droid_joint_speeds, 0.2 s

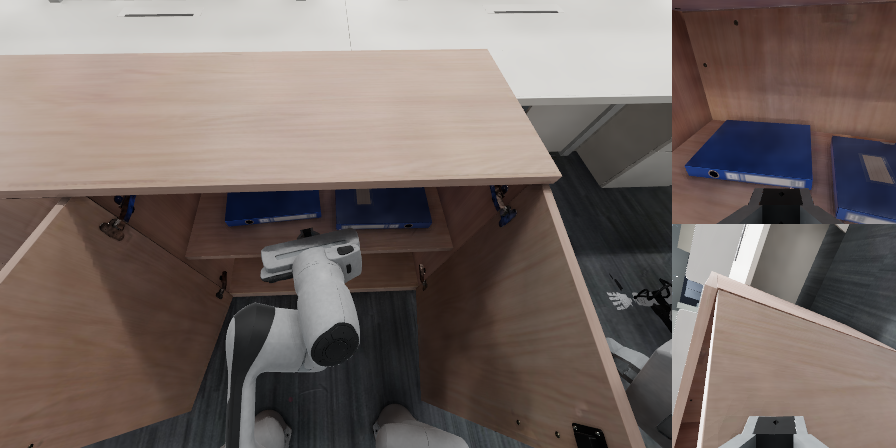R joints -11 -50 -22 -101 26 96 78, 224 -415 836, 82 29 -49, -37 -39 -84, 0. L joints 31 -39 -42 -110 2 137 14, 482 39 728, 86 19 -48, 22 -98 -1, 0. Camera 221 -11 1248, 48 -3 -88, -4 -100 1

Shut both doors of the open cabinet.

[0.00, 0.00, 0.00, 0.00, 0.00, 0.00, 0.00, 1.00, -0.15, -0.03, 0.44, 0.16, -0.05, -0.26, 0.30, 1.00]
